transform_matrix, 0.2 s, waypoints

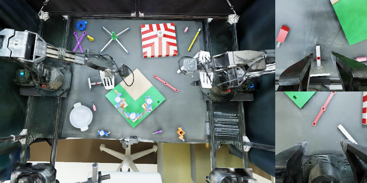R -8 -261 208, 0 33 -95, 100 0 1, 61. L -5 173 58, -9 24 -97, -97 -26 2, 34. Camera -218 -22 935, 18 1 -98, 3 -100 0
right matrix: -0.006 1.000 0.004 -0.008 0.946 0.004 0.325 -0.261 0.325 0.005 -0.946 0.208; gripper: 0.061
left matrix: 0.246 -0.966 -0.086 -0.005 -0.936 -0.259 0.240 0.173 -0.254 0.022 -0.967 0.058; gripper: 0.034

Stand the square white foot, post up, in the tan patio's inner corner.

right matrix: -0.006 1.000 0.003 -0.008 0.946 0.005 0.325 -0.261 0.325 0.004 -0.946 0.208
left matrix: 0.204 -0.976 -0.075 -0.003 -0.927 -0.217 0.306 0.181 -0.315 0.007 -0.949 0.068
